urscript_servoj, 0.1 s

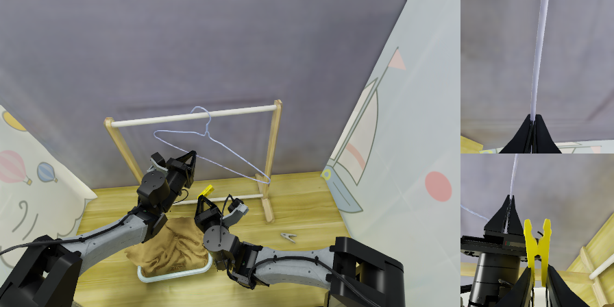R joints 64 92 45 39 46 83, 294 24 225, 95 31 -10, -2 -24 -97, 14. L joints -32 96 51 45 -5 -87, 438 55 261, 89 -45 0, -2 -4 100, 3. Camera -46 -44 839, 64 -3 -77, -8 -100 -3
servoj([1.1250, 1.6105, 0.7822, 0.6822, 0.8030, 1.4519]) # right
rq_move(220) # right
servoj([-0.5563, 1.6802, 0.8981, 0.7840, -0.0917, -1.5251]) # left
rq_move(247) # left

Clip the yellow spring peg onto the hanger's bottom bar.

servoj([1.1398, 1.7096, 0.8945, 0.8142, 0.9746, 1.5280]) # right
rq_move(255) # right
rq_move(255) # left
